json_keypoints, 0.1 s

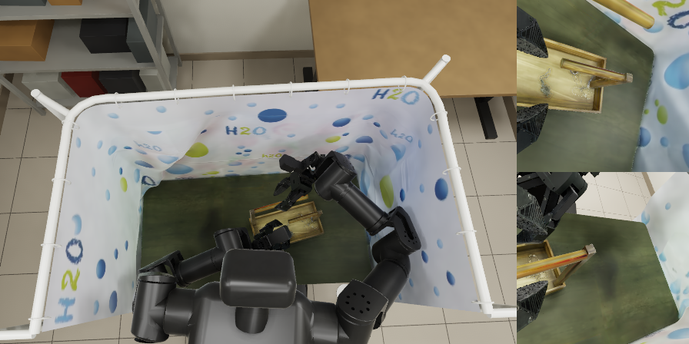R 371 -54 284, -37 56 -74, 92 9 -39, 56. L 277 -101 180, 40 -50 -77, -85 -51 -11, 57. Camera 71 -1 1506, 32 2 -95, 8 -100 1
{"right": {"points": [414.6, -121.5, 372.8, 335.5, -57.8, 298.3, 405.6, -51.0, 268.8]}, "left": {"points": [229.1, -41.1, 272.0, 244.3, -120.4, 175.3, 309.9, -81.4, 184.1]}}

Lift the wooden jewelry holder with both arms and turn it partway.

{"right": {"points": [428.4, -114.9, 369.8, 343.7, -55.9, 297.8, 411.8, -44.5, 266.8]}, "left": {"points": [235.3, -58.1, 271.2, 253.8, -132.7, 171.5, 319.8, -98.6, 187.2]}}
